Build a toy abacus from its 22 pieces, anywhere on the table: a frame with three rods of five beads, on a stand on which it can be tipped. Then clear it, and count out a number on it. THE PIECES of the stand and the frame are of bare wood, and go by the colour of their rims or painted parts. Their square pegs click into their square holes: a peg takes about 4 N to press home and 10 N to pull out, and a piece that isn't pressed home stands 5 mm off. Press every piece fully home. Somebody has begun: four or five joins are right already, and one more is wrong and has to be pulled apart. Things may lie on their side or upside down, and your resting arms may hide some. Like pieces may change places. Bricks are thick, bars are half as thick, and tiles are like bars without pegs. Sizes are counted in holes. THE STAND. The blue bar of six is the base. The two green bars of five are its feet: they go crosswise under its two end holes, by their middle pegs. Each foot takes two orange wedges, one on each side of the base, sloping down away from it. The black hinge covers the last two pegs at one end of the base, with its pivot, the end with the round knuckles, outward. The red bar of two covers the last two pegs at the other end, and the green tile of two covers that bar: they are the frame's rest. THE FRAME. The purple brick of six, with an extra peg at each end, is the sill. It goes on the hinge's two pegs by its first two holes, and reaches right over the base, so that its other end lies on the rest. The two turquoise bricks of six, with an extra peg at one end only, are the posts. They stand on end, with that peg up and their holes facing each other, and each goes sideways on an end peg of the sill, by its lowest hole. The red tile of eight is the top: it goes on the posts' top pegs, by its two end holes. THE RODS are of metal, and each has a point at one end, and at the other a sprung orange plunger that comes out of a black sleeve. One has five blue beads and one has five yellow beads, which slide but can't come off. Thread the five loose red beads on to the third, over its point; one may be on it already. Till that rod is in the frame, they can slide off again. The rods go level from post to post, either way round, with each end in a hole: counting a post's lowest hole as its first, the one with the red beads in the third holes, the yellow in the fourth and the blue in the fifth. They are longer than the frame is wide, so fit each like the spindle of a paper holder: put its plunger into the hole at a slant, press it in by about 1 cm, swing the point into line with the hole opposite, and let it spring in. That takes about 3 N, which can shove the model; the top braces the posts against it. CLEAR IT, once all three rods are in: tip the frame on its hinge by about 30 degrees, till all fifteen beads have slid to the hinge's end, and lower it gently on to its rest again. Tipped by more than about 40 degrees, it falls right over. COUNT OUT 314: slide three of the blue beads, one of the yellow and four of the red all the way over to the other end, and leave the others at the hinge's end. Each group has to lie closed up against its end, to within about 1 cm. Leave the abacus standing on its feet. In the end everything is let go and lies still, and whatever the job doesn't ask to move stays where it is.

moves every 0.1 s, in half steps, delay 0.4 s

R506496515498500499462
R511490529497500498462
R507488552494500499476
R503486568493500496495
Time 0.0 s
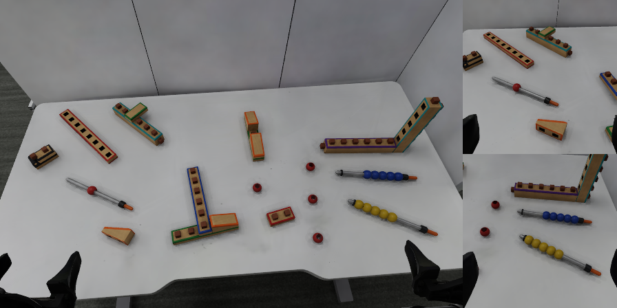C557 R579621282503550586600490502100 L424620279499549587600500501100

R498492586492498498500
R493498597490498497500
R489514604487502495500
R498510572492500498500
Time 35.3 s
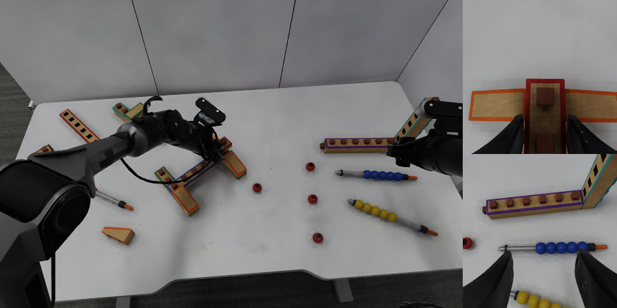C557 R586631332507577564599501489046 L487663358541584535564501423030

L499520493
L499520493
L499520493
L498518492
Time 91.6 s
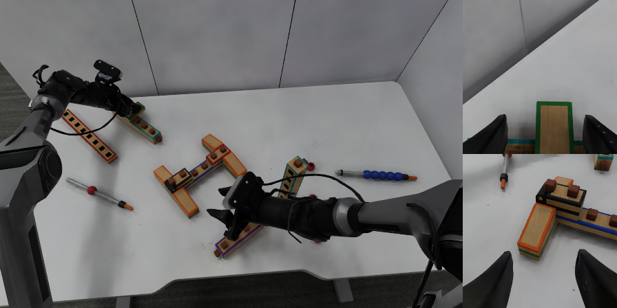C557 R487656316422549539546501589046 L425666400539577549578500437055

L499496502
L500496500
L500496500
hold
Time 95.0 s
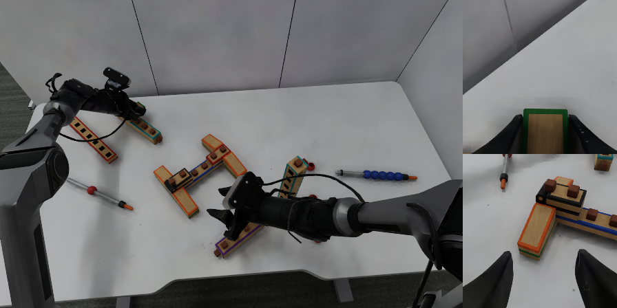C557 R487656316422549539546501589046 L428672401540577550577501437031

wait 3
R498482515498506503515 L501474498
R496464528496512507515 L503452499
R495434545494520515508 L511430497507508516490
R494412559492528518500 L520408497515514534490
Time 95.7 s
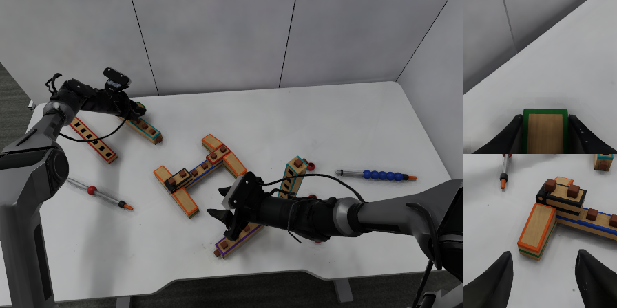C557 R487656316422549539546501589046 L428672401541576550577501436030

R501386572486534524500 L537402496530528556490
R507368577483538530500 L552408493539536573490
R520354575478542536500 L563418490547546579490
R528348569474544538500 L569420488551552584490
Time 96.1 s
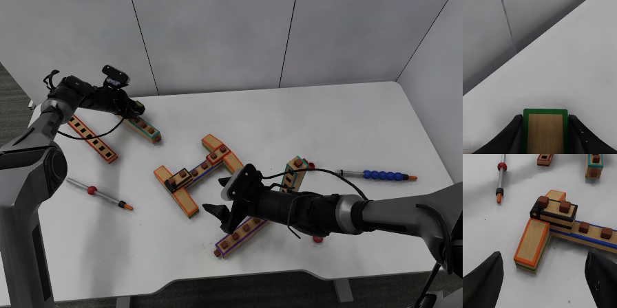C557 R486649320422545543550504586061 L428668400539578549576503435030

R547352559465548542500 L576416483555556582490
R562360549455550543500 L583412478556560575490
R580398534441554543500 L595414471557564569490
R590434519429556540500 L601416463555566565490
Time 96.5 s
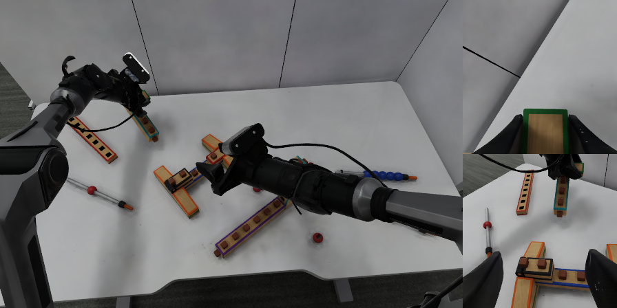C557 R486627331425536556564520574061 L437656397522579557552540425030

R588484506423554535500 L611422450554568558490
R582516498423552530500 L616426441554570555490
R555536504437542522500 L619432427552572550490
R532544516449534517500 L621438419551574545490
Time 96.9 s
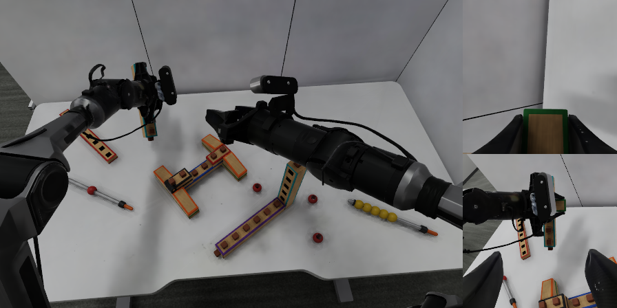C557 R495605338435534568573551545061 L451647391515569570503571429030

R508538527471522511500 L618448408547574538490
R490534534485512506500 L618454401546574533490
R491524527493506501500 L608462398541568525490
R495508520 L599466397537564521490
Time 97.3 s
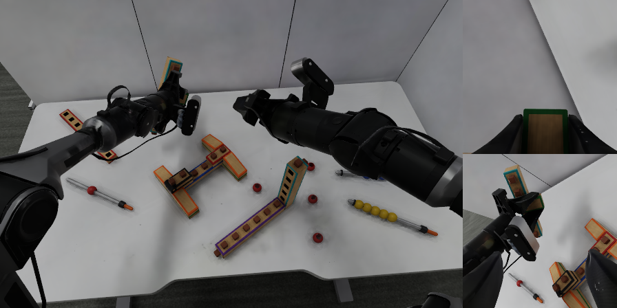C557 R507606338447551568569572501061 L468640379526558577458579456030

R501498514 L581470410532554516490
R501496510 L568474419527546513490
R501498510 L553476434523538508490
R501498510 L544476447519532506490
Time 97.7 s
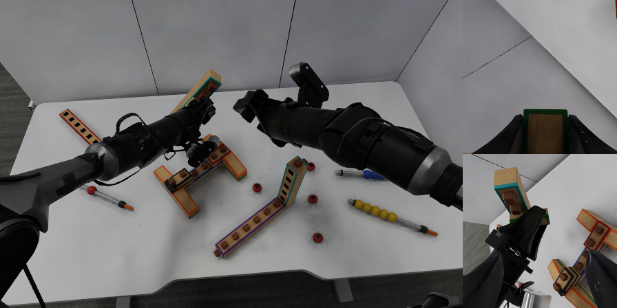C557 R506612341449556565567574488061 L485636363546549574433574493030

R502500508 L529478468515520502490
R503502504 L520478484512512500490
L515478494508508498490
L513476498506506497490
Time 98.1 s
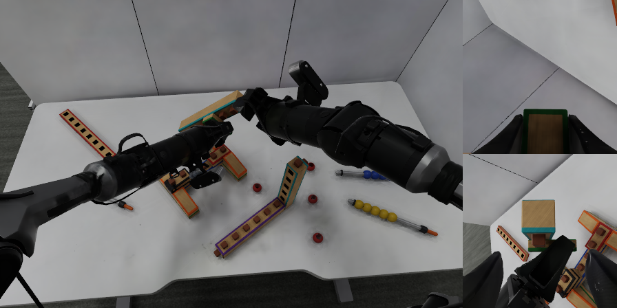C557 R506611342449556566566574488061 L494636350559545566429568517030

L513476498506504497490
L512476500506504497490
L509480500506504497490
L508484502505502496490
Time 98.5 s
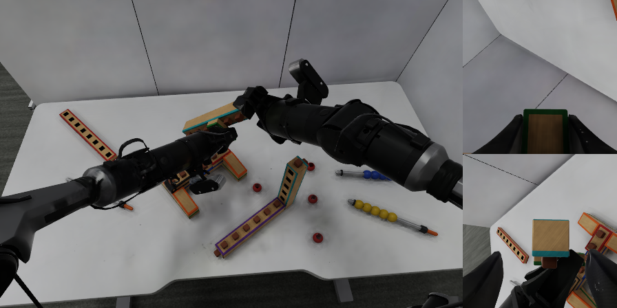C557 R506611343450556566566574488061 L496636347562545564429566523030

L505488503
L503490502
L501494503
hold
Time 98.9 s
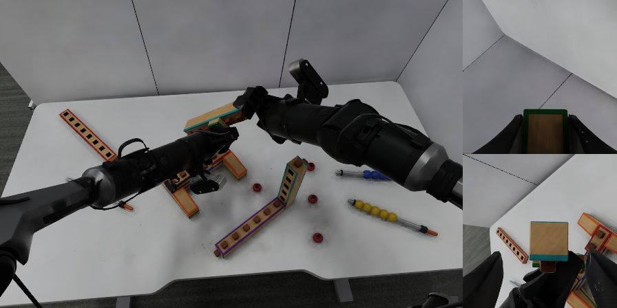C557 R506611343450556566566574488061 L497634347564543564430567525030

hold
hold
hold
R493508505
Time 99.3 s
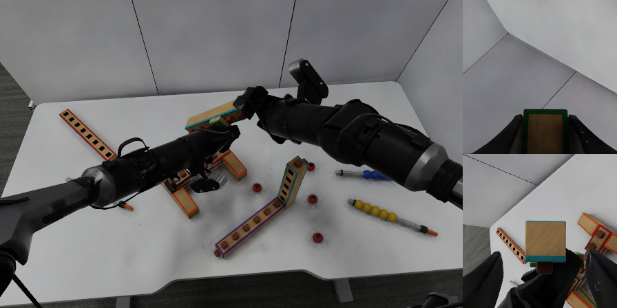C557 R506611343450556566566574488061 L497633347564542564430567526030

R483514509499502502500
R478522522
R473522531
R471520532
